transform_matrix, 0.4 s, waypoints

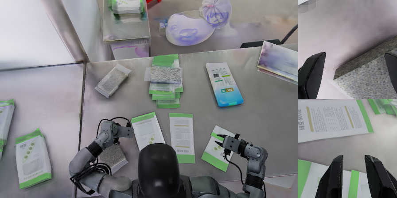R 205 -282 130, 54 60 -59, 84 -41 35, 23. L 267 184 62, 7 -11 -99, -99 15 -8, 65. Camera -17 29 1001, 46 0 -89, -5 -100 -2
right matrix: 0.035 0.842 0.538 0.205 0.683 -0.413 0.602 -0.282 0.730 0.347 -0.589 0.130; gripper: 0.023
left matrix: -0.156 -0.986 0.067 0.267 -0.983 0.148 -0.111 0.184 0.100 -0.083 -0.992 0.062; gripper: 0.065

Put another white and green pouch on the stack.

right matrix: -0.231 0.910 0.343 0.221 0.843 0.011 0.537 -0.287 0.485 0.413 -0.771 0.111
left matrix: -0.417 -0.902 0.114 0.284 -0.909 0.416 -0.036 0.222 -0.015 -0.118 -0.993 0.063; gripper: 0.066
